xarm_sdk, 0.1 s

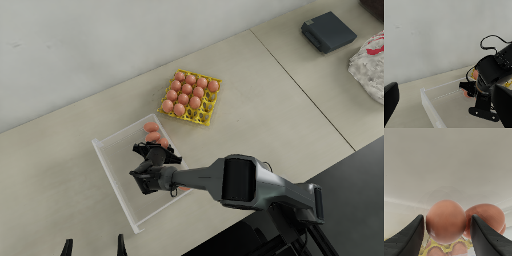R 377 -13 34, 56 -32 -76, 66 73 18, 48. L 167 205 247, 92 -39 -2, -39 -91 -11, 99. Camera 117 -13 755, 35 -17 -92, -46 -89 -1
right.set_servo_cartesian([377.0, -13.0, 34.4, 166.9, 38.4, 130.0])
right.set_gripper_position(416)
left.set_servo_cartesian([166.6, 205.0, 246.9, -97.5, -83.3, -105.5])
left.set_gripper_position(850)

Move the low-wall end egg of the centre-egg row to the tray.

right.set_servo_cartesian([376.9, -17.3, 28.2, 166.7, 38.4, 129.0])
right.set_gripper_position(409)
left.set_servo_cartesian([166.6, 205.0, 246.9, -97.0, -83.4, -105.9])
